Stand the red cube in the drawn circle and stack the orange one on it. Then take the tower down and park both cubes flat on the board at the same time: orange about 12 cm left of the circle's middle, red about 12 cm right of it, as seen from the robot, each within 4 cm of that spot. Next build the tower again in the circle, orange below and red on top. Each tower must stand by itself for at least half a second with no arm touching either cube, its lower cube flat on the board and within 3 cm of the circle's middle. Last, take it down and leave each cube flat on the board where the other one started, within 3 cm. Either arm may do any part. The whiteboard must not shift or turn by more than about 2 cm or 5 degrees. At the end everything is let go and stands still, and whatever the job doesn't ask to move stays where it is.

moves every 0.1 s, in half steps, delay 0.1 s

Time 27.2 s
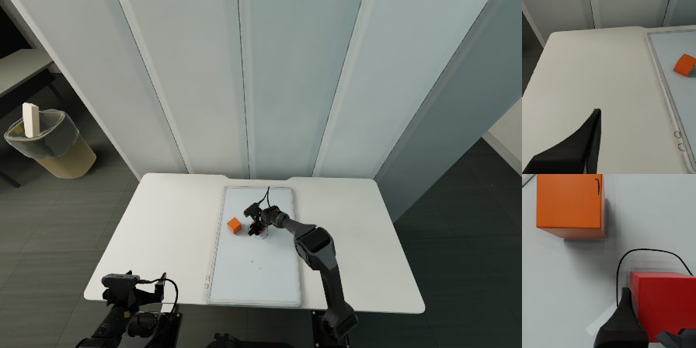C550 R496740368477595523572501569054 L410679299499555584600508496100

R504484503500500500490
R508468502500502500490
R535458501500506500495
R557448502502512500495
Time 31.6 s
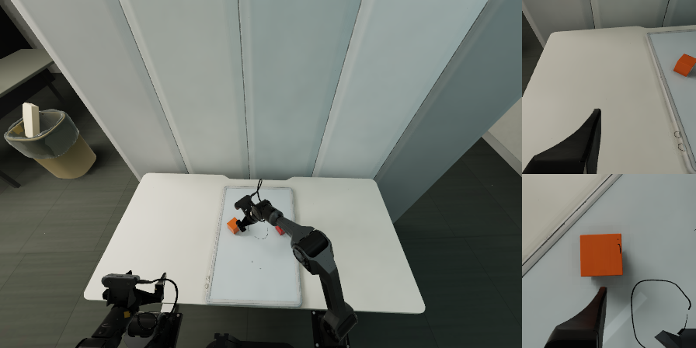C550 R484727371473592530575501566099 L410679299499555584600508496100

R450498496500494498500
R449500498500494498500
R452500494
R469500494
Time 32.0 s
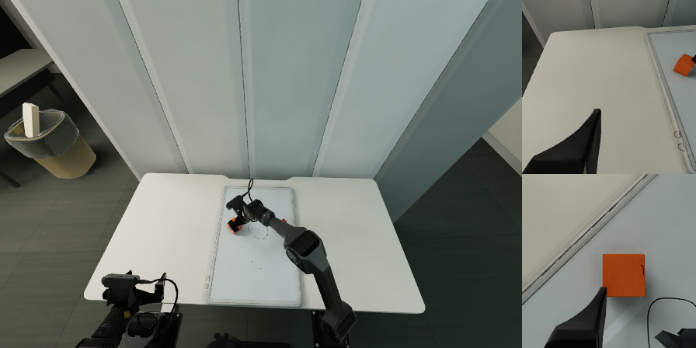C550 R475727372472591529573501568099 L410679299499555584600508496100

R477498493
R478498496
R478498496
R479498494
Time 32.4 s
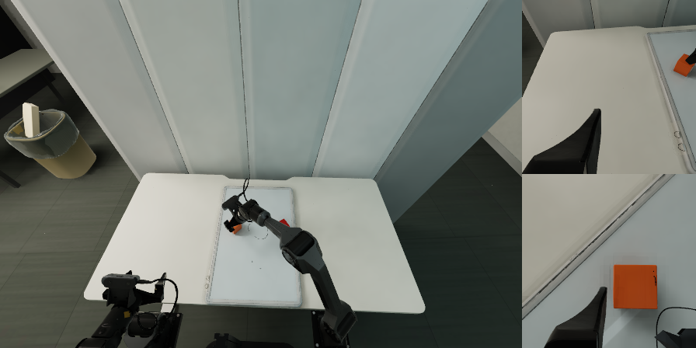C550 R471728372472591529572501569099 L410679299499555584600508496100

R479500494
R479498494
R479500494500498498500
R485498493
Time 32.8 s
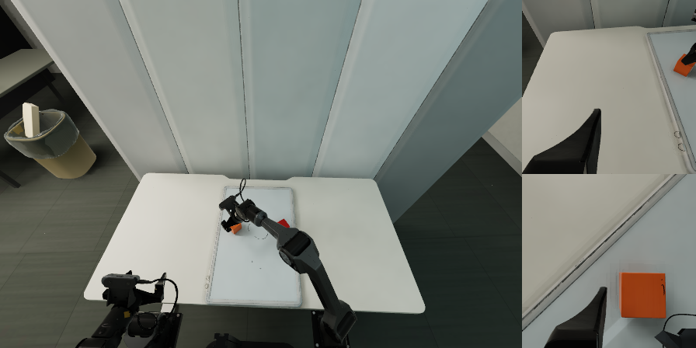C550 R468728372472591529572501569099 L410679299499555584600508496100

R491498492
R497496493
R497496495
R497496495
R497496495
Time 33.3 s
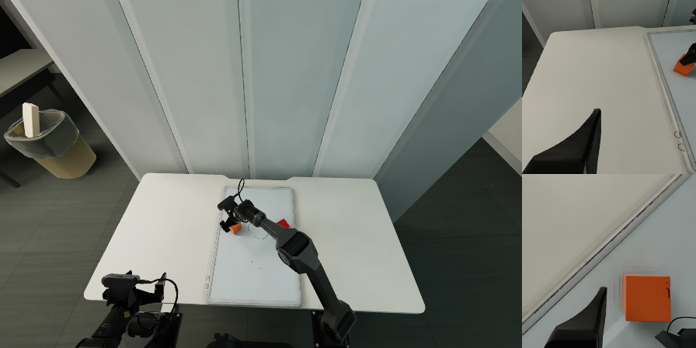C550 R467728372471591529572500569099 L410679299499555584600508496100

R497498495
R499498496
hold
hold
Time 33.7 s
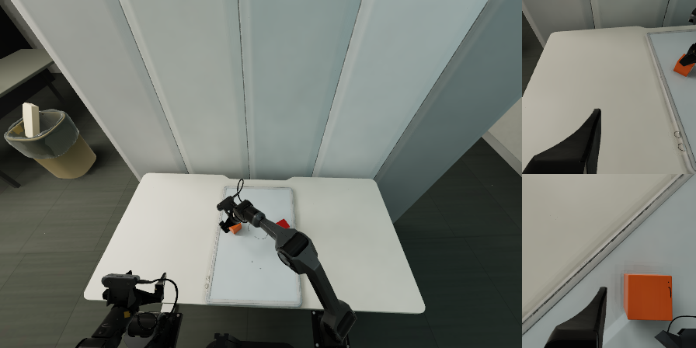C550 R467728371472592529572500570099 L410679299499555584600508496100

hold
R500524500500500500495
R500550498500502500495
R500566498500502500490
R498574498500502500490
R498556500500502502490
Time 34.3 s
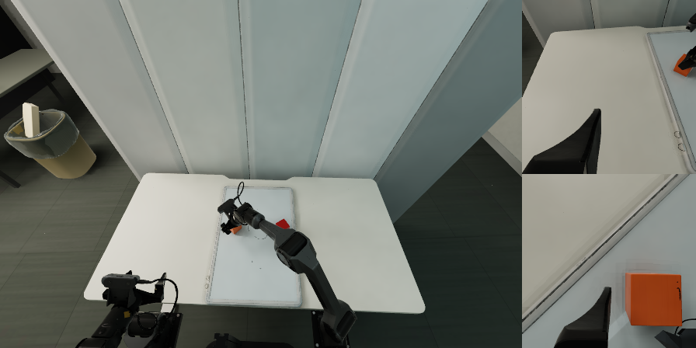C550 R467734371473592529572500569088 L410679299499555584600508496100

R498536502502500502490
R498518502502500502490
R498508502502500502490
R500506502502500502490
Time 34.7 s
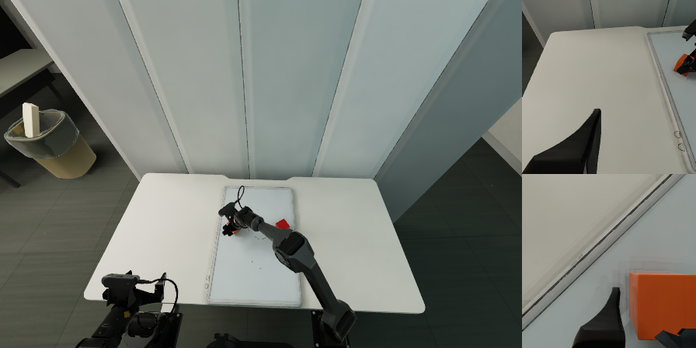C550 R467740370473592529573500569073 L410679299499555584600508496100

R500506502502500502490
R500508502502500502490
R500506500500500500490
R500504500500500500490
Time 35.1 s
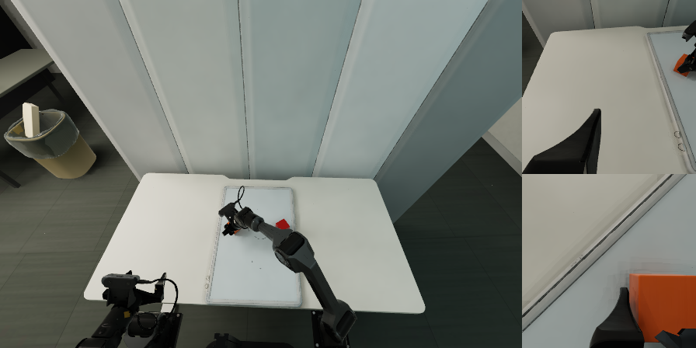C550 R467740371472592529573500569058 L410679299499555584600508496100

R500502500500500500490
R504484501500500500490
R510468500500500500490
R535460499500500500495
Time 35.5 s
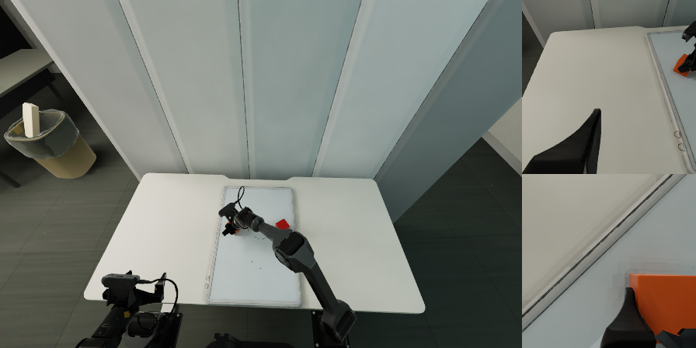C550 R467740370472592529573500569050 L410679299499555584600508496100

R560450498500500500495
R579458502500500500495
R586466508502502502505
R576474510
